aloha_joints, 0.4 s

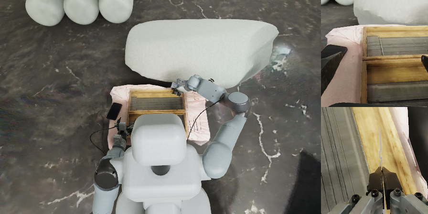R joints 21 56 -80 66 51 -17 -33, 657 -106 307, 32 44 -84, 94 -27 22, 3. L joints 102 -74 -32 -128 -14 14 0, 419 212 385, 95 -14 -27, -14 -99 2, 101. Camera -169 -9 1533, 50 0 -87, -3 -100 -2
[1.775, -1.290, -0.567, -2.242, -0.253, 0.239, 0.008, 1.00, 0.370, 0.975, -1.402, 1.148, 0.896, -0.295, -0.574, 0.03]

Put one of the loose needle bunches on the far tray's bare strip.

[1.775, -1.290, -0.567, -2.242, -0.253, 0.239, 0.008, 1.00, 0.325, 1.054, -1.415, 1.010, 0.877, -0.229, -0.603, 0.00]
